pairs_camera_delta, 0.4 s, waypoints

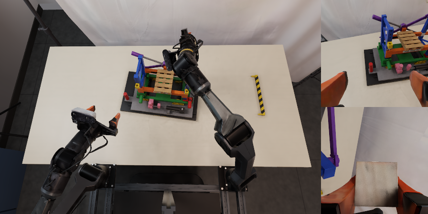R 118 -244 786, 20 -53 83, -27 -84 -47, 47. L -207 22 725, 29 -60 74, 95 27 -15, 91. Camera 980, -3 -33 -94

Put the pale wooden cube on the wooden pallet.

R: position x=-69 y=+58 z=+14 rotation rx=-2.7 ry=+23.6 rz=-34.3 grip=-46 | L: position x=-6 y=+4 z=-1 rotation rx=+1.9 ry=-0.3 rz=+0.3 grip=+1
